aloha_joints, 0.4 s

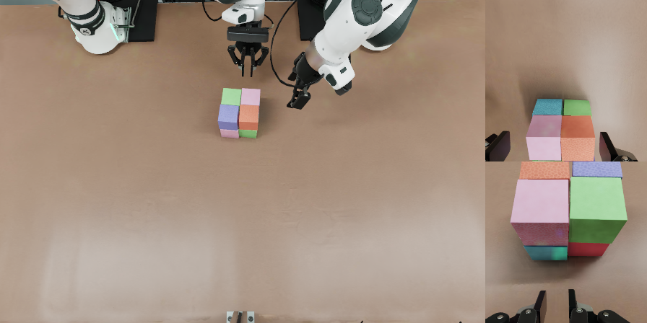R joints 62 24 17 -117 -55 131 123, 209 35 95, 52 -4 -85, -7 -100 1, 26. L joints -26 -6 -15 -140 -27 143 -107, 359 158 206, -3 -30 -95, 100 -9 0, 89. Camera 860 28 1034, -33 -1 -94, 0 100 -1
[-0.461, -0.098, -0.269, -2.448, -0.465, 2.488, -1.863, 0.99, 1.081, 0.426, 0.300, -2.051, -0.959, 2.282, 2.147, 0.29]

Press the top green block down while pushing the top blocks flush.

[-0.461, -0.098, -0.269, -2.448, -0.465, 2.488, -1.862, 1.00, 1.116, 0.614, 0.220, -1.916, -1.100, 2.297, 2.240, 0.29]
